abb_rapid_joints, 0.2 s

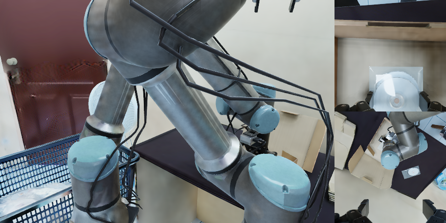R joints 45 -127 88 -71 -70 -41, 320 -209 558, 47 2 -88, -1 100 1, 87. L joints 26 -67 113 -136 -90 -29, 352 -217 17, 0 0 -100, 58 82 0, 74. Camera -459 -83 498, 92 22 -31, 23 -97 0
T_ROB_R: MoveAbsJ [45.1,-127.3,87.9,-70.7,-69.8,-41.3], vmax, fine, tool0;
T_ROB_R: g_MoveTo 87.0;
T_ROB_L: MoveAbsJ [25.6,-67.4,112.9,-135.5,-90.0,-29.1], vmax, fine, tool0;
T_ROB_L: g_MoveTo 73.8;

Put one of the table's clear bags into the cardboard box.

T_ROB_L: MoveAbsJ [25.5,-67.2,113.1,-135.9,-90.0,-29.2], vmax, fine, tool0;
T_ROB_L: g_MoveTo 87.6;
